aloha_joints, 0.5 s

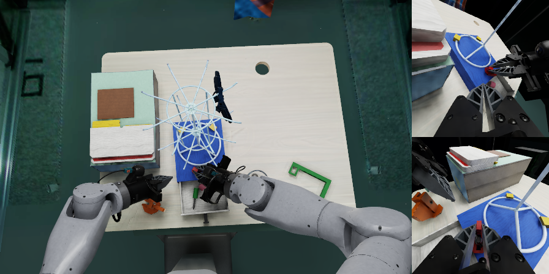R joints -64 -51 0 -78 39 -5 -3, 310 -18 67, 41 64 -65, 85 -53 2, 8. L joints 103 -68 -73 -78 -23 23 -40, 282 62 83, 31 -75 -59, -51 -65 56, 0. Camera 149 -38 1163, 23 -1 -97, -5 -100 0
[1.806, -1.182, -1.275, -1.359, -0.398, 0.403, -0.703, 0.00, -1.117, -0.888, -0.008, -1.361, 0.687, -0.081, -0.056, 0.11]

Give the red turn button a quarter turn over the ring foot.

[1.806, -1.182, -1.275, -1.359, -0.398, 0.403, -0.703, 0.00, -1.278, -0.938, 0.087, -1.453, 0.805, -0.048, -0.444, 0.00]
